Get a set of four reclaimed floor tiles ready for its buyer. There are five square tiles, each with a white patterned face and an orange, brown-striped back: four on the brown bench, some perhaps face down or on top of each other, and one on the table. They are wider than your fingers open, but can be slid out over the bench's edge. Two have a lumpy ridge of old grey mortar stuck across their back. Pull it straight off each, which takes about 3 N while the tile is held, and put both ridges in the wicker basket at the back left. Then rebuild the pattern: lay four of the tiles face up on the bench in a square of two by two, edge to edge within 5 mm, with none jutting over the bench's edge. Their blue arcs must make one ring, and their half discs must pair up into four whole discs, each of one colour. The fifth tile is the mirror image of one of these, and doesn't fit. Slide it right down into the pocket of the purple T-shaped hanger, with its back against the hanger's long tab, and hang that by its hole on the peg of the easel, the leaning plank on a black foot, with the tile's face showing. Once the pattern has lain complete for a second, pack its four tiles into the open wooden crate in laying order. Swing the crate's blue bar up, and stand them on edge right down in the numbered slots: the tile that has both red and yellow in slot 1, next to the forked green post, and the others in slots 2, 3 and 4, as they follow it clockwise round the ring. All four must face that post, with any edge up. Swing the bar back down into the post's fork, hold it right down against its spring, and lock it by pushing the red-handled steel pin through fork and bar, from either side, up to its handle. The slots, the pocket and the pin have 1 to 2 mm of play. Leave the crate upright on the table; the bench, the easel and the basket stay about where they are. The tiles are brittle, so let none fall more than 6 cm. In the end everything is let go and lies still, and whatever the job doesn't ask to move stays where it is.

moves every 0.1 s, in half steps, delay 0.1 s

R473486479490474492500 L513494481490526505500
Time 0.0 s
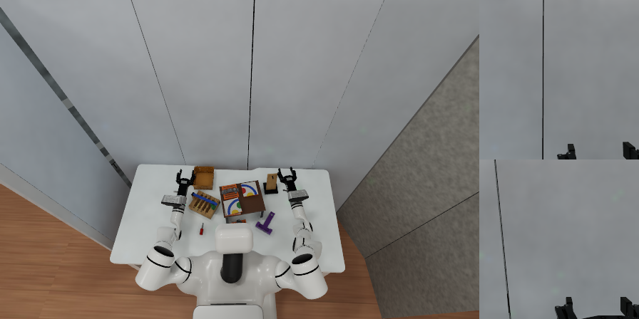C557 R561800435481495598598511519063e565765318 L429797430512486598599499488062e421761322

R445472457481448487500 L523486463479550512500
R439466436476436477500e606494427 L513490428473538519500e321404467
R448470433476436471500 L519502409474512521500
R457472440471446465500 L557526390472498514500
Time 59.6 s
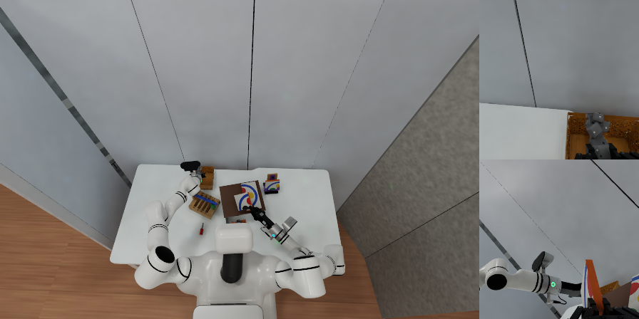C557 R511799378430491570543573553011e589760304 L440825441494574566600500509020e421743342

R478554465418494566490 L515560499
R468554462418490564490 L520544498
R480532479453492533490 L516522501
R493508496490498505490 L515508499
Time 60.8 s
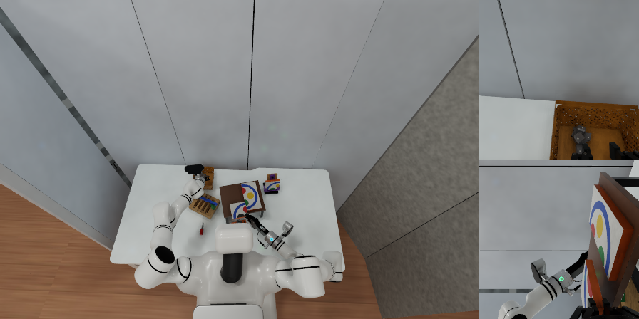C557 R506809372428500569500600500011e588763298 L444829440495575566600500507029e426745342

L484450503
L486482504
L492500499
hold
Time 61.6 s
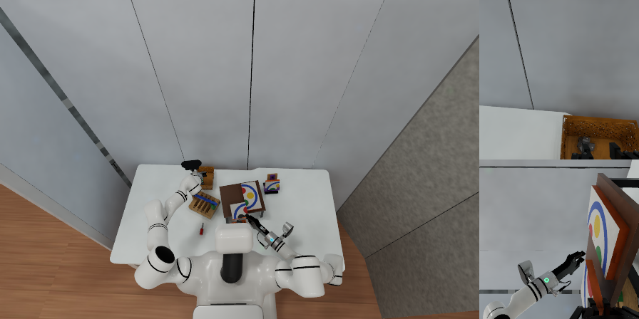C557 R506809371428500570500600500011e587763296 L442821441494574567600500509029e420742343

hold
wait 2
R496514507 L531486462478508497511
R490530511 L563472424455516496511
R487526506 L581456413458510495507
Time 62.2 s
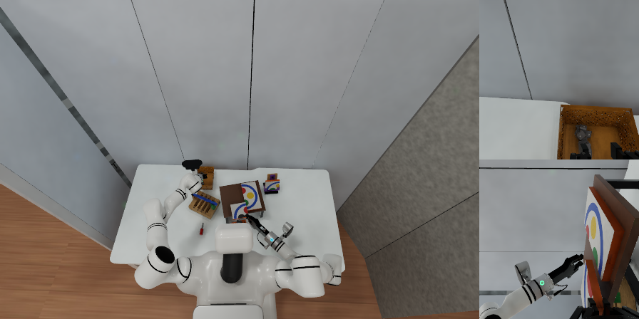C557 R506811372429500570500600500011e586764296 L445820435496582558600501505035e419739344

R489522501 L580460410465502497500
R494516498e483512488 L579470406473498498500
R496502501e490508484 L577472405478494497500
R499502497500500500516 L578478403482494498500
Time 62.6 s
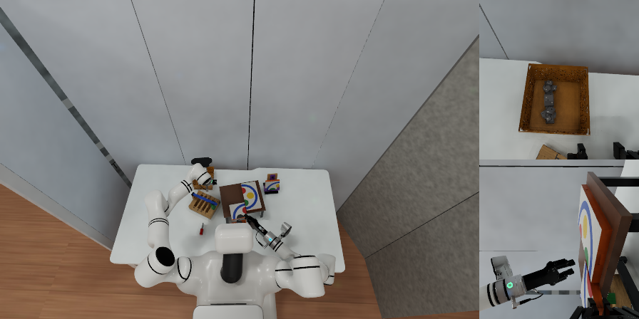C557 R505814373428500570500600500011e581767297 L460813416499593537600499506039e423732349

R501502498500500500516 L580480402485492499500
R501502498500500500514 L583482401487494500500
R503502499 L585482401489496501500
R516500484 L587482402492498499500
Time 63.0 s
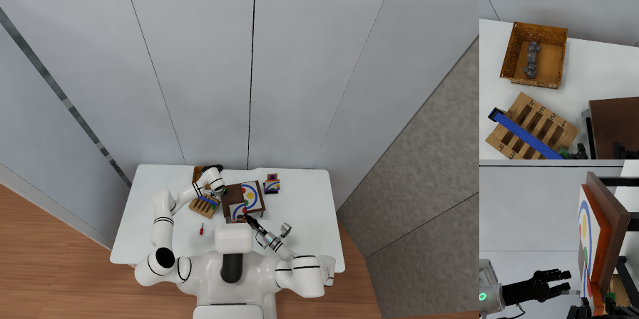C557 R505815373428500570500600500025e581767295 L475809396497596527599500514039e431731351

R528500471 L587482402494500498500
R537502464 L585484401496500499500
R538500466e519492466 L587486402496502501500
R554482450e541474450 L571492412490500499500
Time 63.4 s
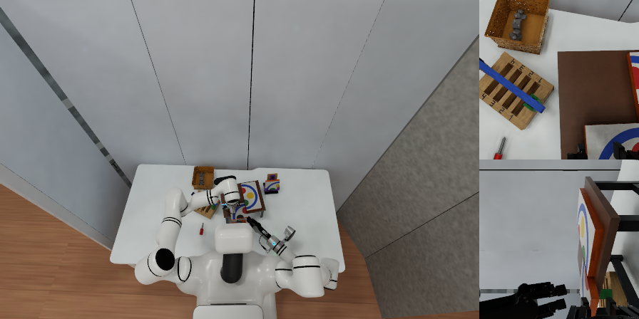C557 R510814368428500570500600500025e584766292 L491805377496597524598500518039e442732351

R572464435 L554498419486498498500
R552478456 L525502456492498499500
R523496482 L513502481
hold
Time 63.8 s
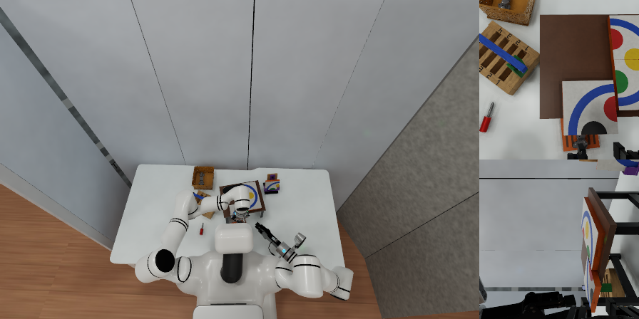C557 R519810359429500570500600500025e591761284 L499805365497598518598500519039e451733349

hold
hold
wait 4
R506496502531500468505 L501526498
R512492502563498436505 L501552498
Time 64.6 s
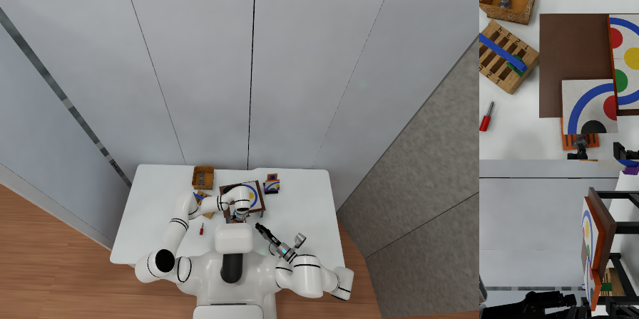C557 R519810359428500570505600505026e592760283 L500805365497598518598500519039e451733349

R518488504572500427500 L499556496
R518490504572500427500 L500544500
R516488501572500429500e515486501 L497522510e496490507
R516488503572500427500e518484508 L494508519e494478513
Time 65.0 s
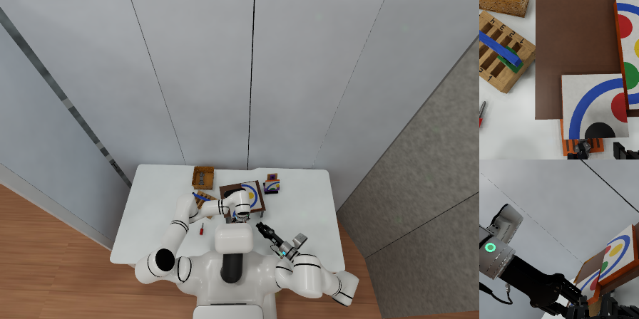C557 R522807359428502570552568552030e593759279 L500814365497598517598500518039e450737347

R517486506572498429500 L493496540
R519486506574498427500 L493498546
R518490502572500427500 L493498548
R516490503572500427500e514486502 L495498549
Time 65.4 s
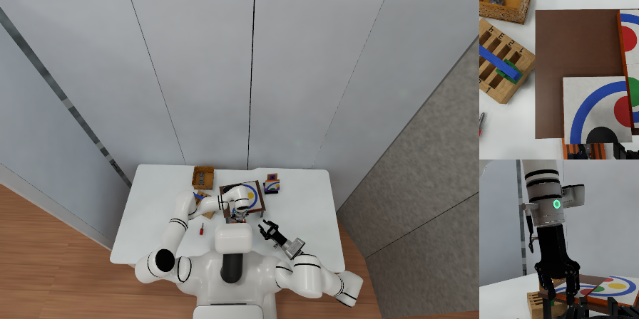C557 R525805360429503570570496571030e595757279 L499815372497598517598500518039e450733349

R516490503572500427500e517484512 L495498549
R517486506572498429500 L495498547
R517484506573498429500 L495498547
R518488504574500427500 L497498547e515474507
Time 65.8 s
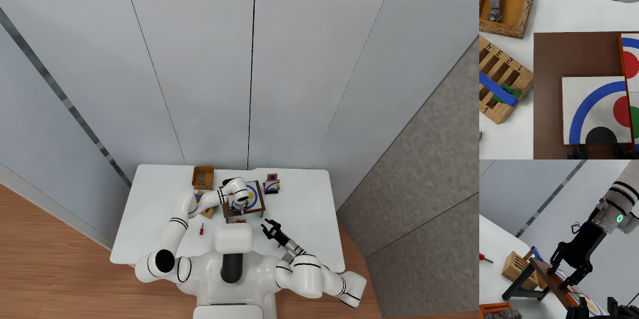C557 R528803360429503571546426549030e597754278 L497815381497598517598500518039e451731350

R516488503572500429500e513488506 L497498547e517474506
R514488502572500429500e518484516 L498496552
R511488506540500460500 L497498549
R505494504509500492500 L500498544
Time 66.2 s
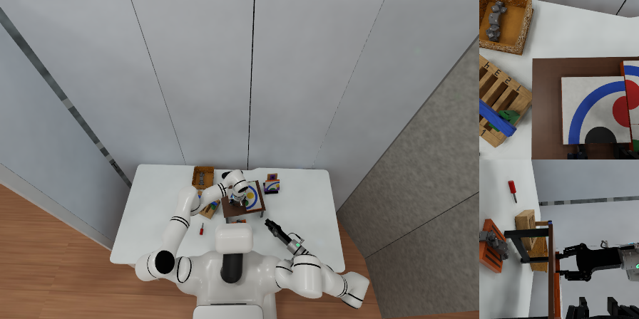C557 R531801360431503572500400504030e599753277 L496815391496598517598500518039e454727350

R499496502 L502500526
L504498508
L505500497
hold
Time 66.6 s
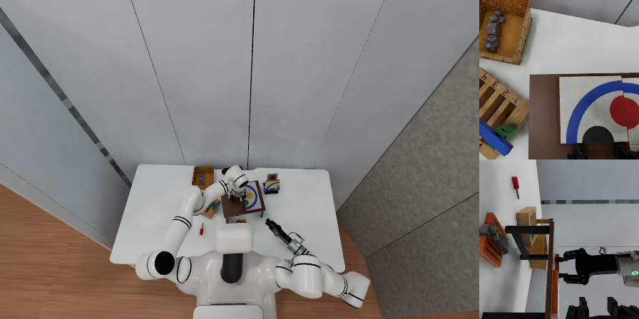C557 R531801360431502572499400502030e599752277 L496815395497598518598500519039e457725350

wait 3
L502484494
L502466488
L499464458
L498472430502496501500
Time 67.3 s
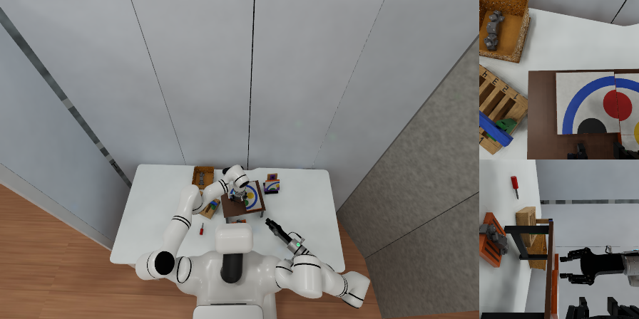C557 R531800361430502572499400502030e599752278 L498811392497598517598499519039e455725351

L493496399503496503500
L492512388505498504500
L500544391505498504500
L506568403506496502500
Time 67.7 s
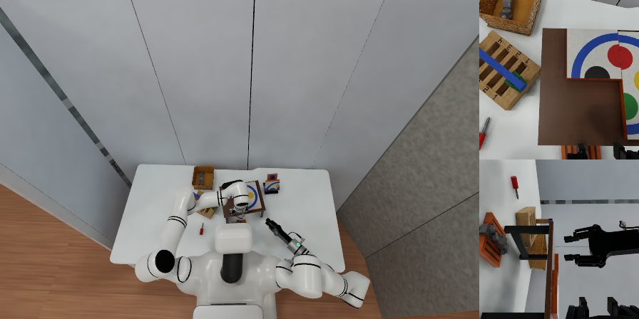C557 R531800361430502572499400502030e599752278 L498810372496598521597500523039e450729351

L512596456506496502500
L514614509506496502500e532536473
L508572520504496501500e521514486
L508520502
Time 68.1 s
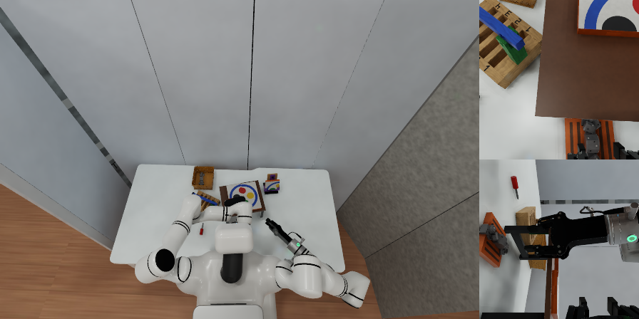C557 R531800361430502572499400502030e599752278 L499829366493597525596500526039e453737346

hold
hold
hold
L501520503
L501536503
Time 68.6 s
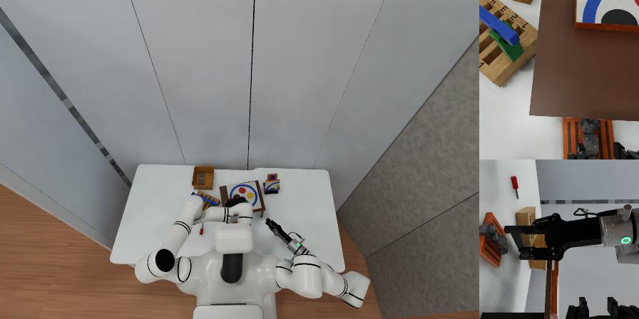C557 R531800361430502572499400502030e599752278 L500830366493597525596500526039e454738345

L501538498
L501532498
L500526500e508494501
L499522497e510490503
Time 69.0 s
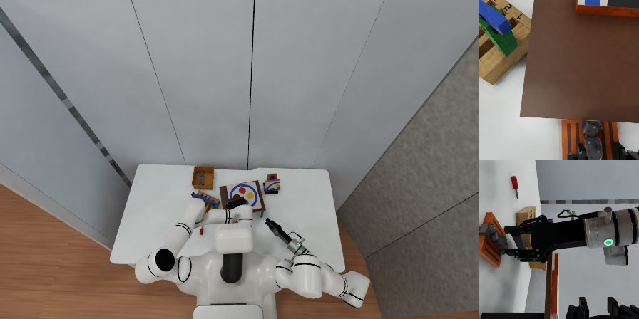C557 R531800361430502572499400502030e599752278 L500837366493597525596500526039e456740344

L503510503
L499510504
L500514500
L500516500
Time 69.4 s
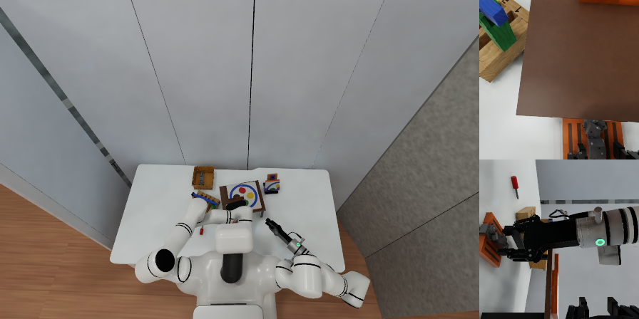C557 R531800361430502572499400502030e599752278 L500840366493597525596500526039e457739344

L498516499e508492501
L498512499e509488505
L501502503500502500461
L501502503500500500461
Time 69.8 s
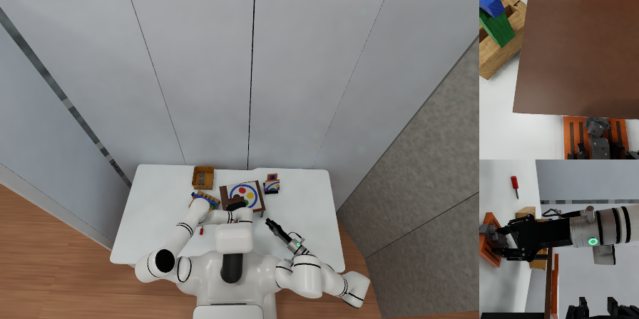C557 R531800361430502572499400502030e599752278 L500842366493597524597500526033e458739344

L497500501502500501474
L497500501502500501481
L498500499500500500481
L497500501500500500481
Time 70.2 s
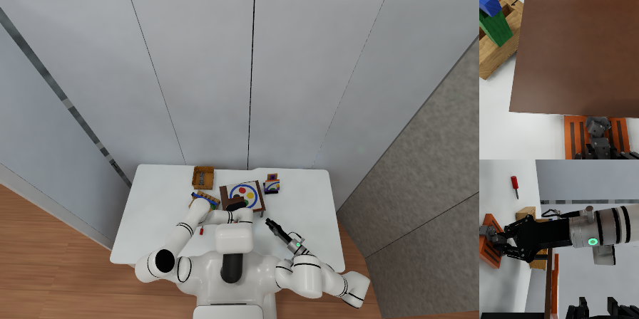C557 R531800361430502572499400502030e599752278 L501843366494597525597500526020e458739344

hold
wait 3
L500490500
L500478500
L504462489
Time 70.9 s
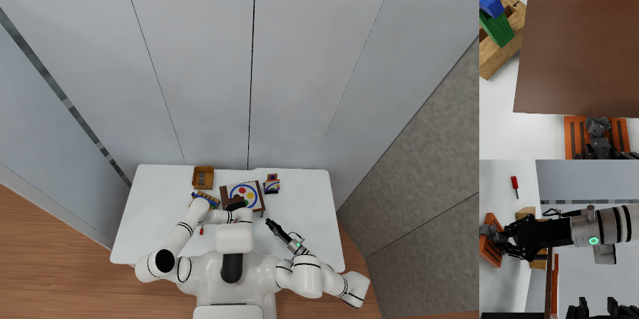C557 R531800361430502572499400502030e599752278 L500841366493597525597500526020e458738344

L508450475
L511442468500512500490
L509436471500524500490e496448524
L510430482501552498490e479434533
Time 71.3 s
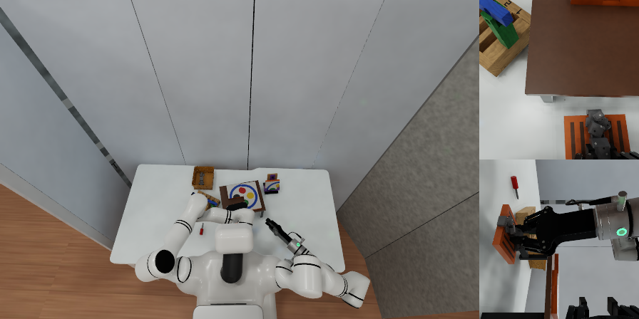C557 R531800361430502572499400502030e599752278 L501832360495597524598500520020e456733347

L510424495503576499490
L510424503503580499490
L510426503503580499490
L514426509501578496490
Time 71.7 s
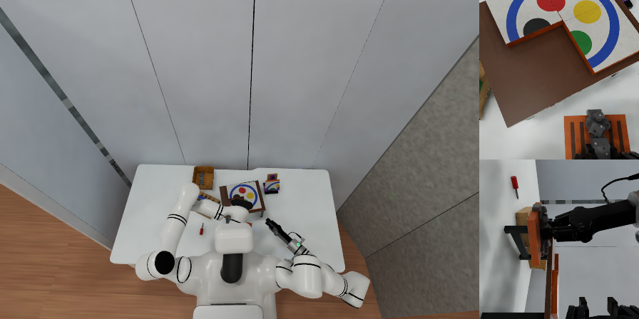C557 R531800361430502572499400502030e599752278 L503818357508597523594500467020e449720353

L514424515501578496490
L515426538501574496490
L517428556499572497490
L520434576499560496490
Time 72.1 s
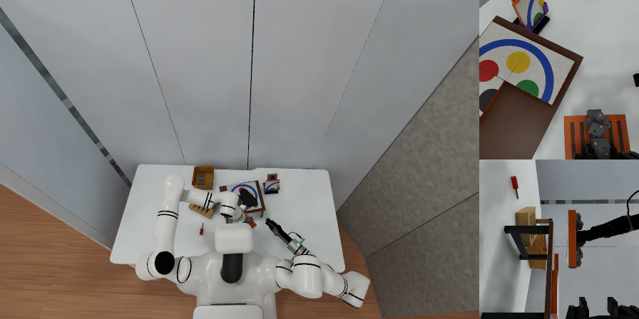C557 R531800361430502572499400502030e599752278 L506804360521597514558499419020e440709356

L520442580499550496490
L512468548499524497490
L505490512
L504498493
